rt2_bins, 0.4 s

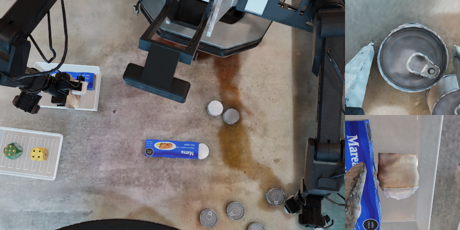R 315 -356 124, -1 28 -96, 96 26 6, 81. L 430 554 31, 24 25 -94, 71 -70 0, 78. Camera 434 66 1144, -16 -5 -99, -32 95 0

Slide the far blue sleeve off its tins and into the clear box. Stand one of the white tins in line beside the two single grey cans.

0 137 163 128 127 124 128 49 117 112 157 128 129 128 55
